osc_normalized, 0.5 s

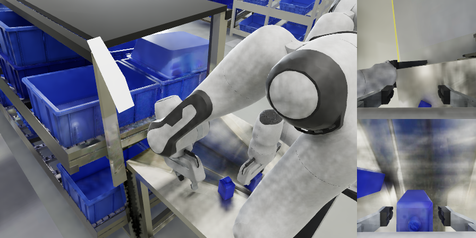R 176 39 64, 1 -1 -100, 0 -100 1, 72. L 279 300 155, -42 7 -90, 89 -16 -43, 72. Camera -106 695 843, 58 -54 -61, -68 -73 0

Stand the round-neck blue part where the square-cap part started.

[0.002, -0.003, 0.000, 0.004, 0.003, -0.001, 0.61, 0.000, 0.000, 0.000, 0.000, 0.000, 0.000, -0.85]
